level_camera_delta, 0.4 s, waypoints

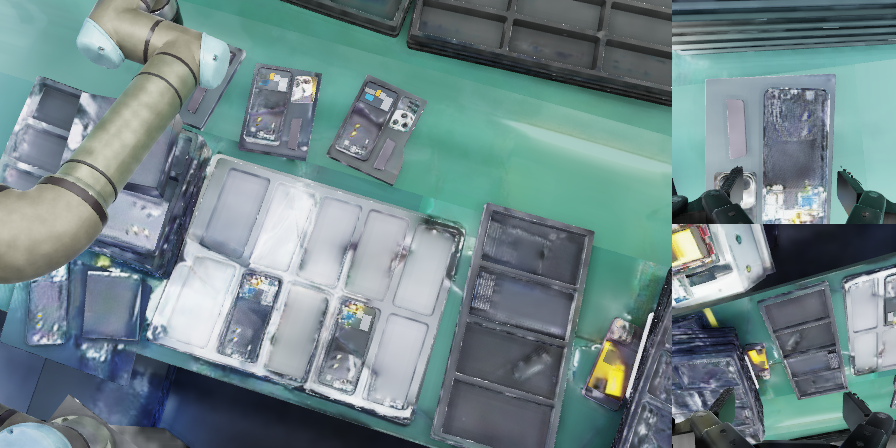R 249 961 -79, 27 88 38, -83 1 56, 88. L -304 1304 690, -1 100 -1, -90 -1 43, 77. Camera 1383, 0 96 27, 100 0 0

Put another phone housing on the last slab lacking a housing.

L540424497501500500501
